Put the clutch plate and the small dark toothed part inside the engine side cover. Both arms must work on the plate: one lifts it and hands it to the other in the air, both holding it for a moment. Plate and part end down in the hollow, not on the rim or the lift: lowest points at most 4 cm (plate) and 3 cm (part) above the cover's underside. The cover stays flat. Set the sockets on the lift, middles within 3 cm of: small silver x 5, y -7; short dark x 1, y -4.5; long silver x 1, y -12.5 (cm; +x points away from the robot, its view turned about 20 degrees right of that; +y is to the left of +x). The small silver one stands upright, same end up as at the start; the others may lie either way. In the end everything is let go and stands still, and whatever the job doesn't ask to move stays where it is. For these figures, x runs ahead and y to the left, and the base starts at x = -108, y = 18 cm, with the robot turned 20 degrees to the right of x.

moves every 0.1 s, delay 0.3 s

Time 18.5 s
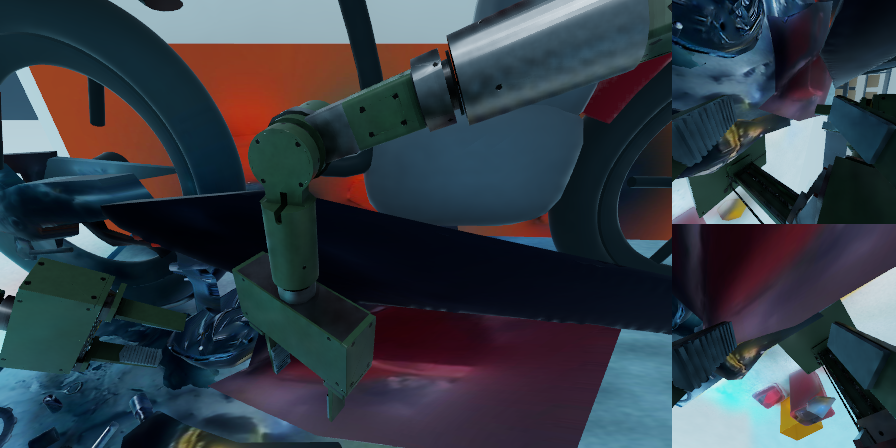C532 R491597308501600500577499437086e564487295 L444593322579557523559419500086e314554264 E500532

B499520501
B500520501
B500519501
B500519501
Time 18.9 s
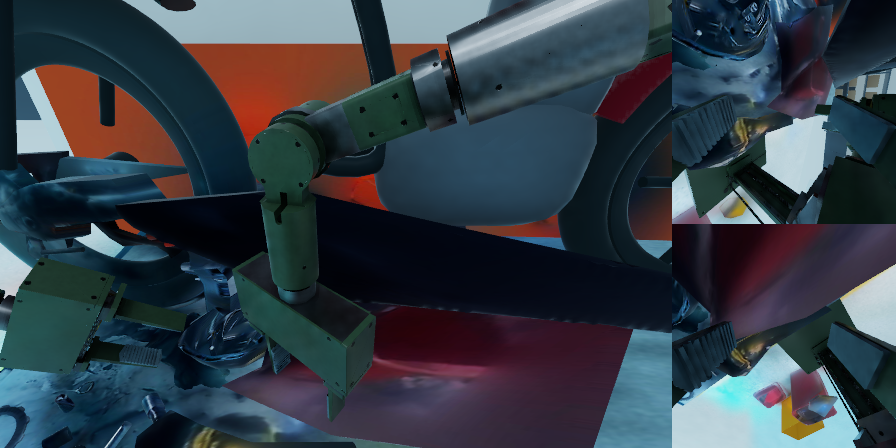C531 R494596309501600500577499436086e566486296 L447592323579557523559419499086e317553266 E500532

B499519501
B499519501
B499520501
B499520502
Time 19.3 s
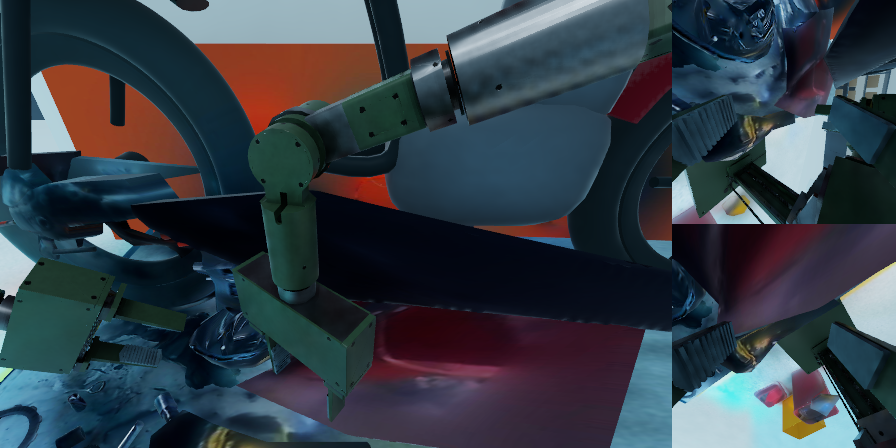C532 R491598306501600500577499436086e564488293 L444594320579557522559419499086e314555264 E500532

B500520501
B500520502
B500520502
B499519501
